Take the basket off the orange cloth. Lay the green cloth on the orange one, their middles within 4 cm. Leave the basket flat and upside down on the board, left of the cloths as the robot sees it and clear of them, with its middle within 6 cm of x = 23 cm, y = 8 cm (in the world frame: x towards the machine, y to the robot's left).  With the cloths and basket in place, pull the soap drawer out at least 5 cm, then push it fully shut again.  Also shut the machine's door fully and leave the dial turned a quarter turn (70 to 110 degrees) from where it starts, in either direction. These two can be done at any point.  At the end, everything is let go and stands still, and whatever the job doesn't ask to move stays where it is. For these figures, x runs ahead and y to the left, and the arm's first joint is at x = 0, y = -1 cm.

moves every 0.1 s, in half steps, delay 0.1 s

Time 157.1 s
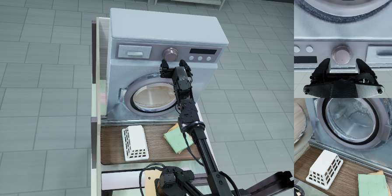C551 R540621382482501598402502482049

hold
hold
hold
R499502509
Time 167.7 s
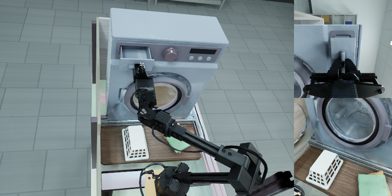C551 R514622371486501599499400501007

R499500494
R499498494
R497500493
R498498496
hold
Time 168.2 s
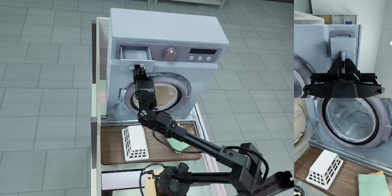C551 R514622371486501599499400501007

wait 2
R497500522
R493502544
R495500538
R499496539
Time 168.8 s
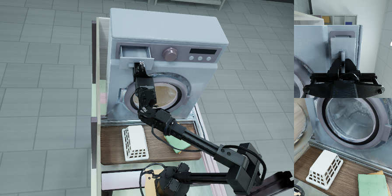C551 R513622374486501599499400501007

R498496540
R497496542
R501496530
R502496526
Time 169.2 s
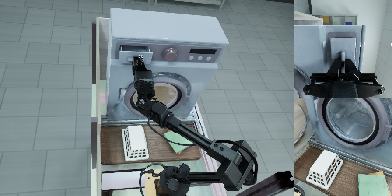C551 R513622380486501599499400501007

R500496524
R502496526
R501496523
R501496523
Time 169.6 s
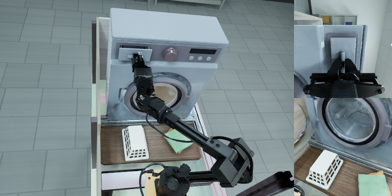C551 R512622383486501599499400501007

R501494523
R501494523
R501496516
R503496510
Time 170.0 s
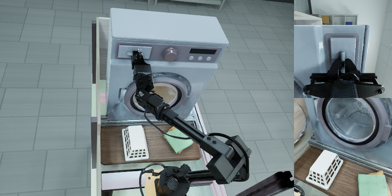C551 R512622385486501599499400501007

R503496507
R503496507
R501494508
R503496507
R503494507
R501496506
R501496506
R499496504501500498518
R499496504501500498518
R501496506502502501514
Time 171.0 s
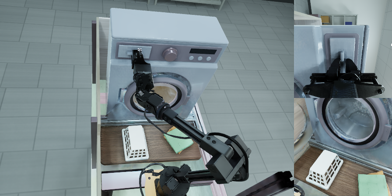C551 R512621386486500599500400500016

R499506504
R499508504
R501508506
R502506504
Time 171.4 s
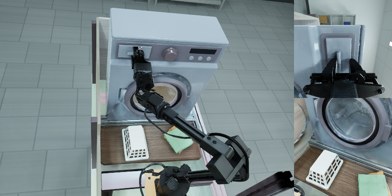C551 R512620386486499599500400499024

R503508485498500499506
R504506466498500499506
R509502450497500500512
R514498446499500502509
R511496456499500504505
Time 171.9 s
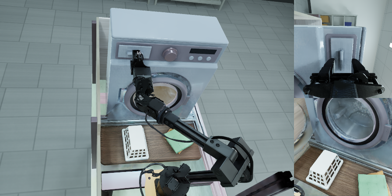C551 R512621380486500599498400499035

R511498466498500503513
R512498469499500502513
R515498472499500502508
R512500476
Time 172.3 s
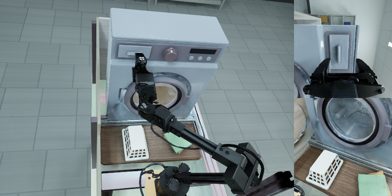C551 R513620374485499599498400499049

R511502481
R510502483
R510502483
R510502483
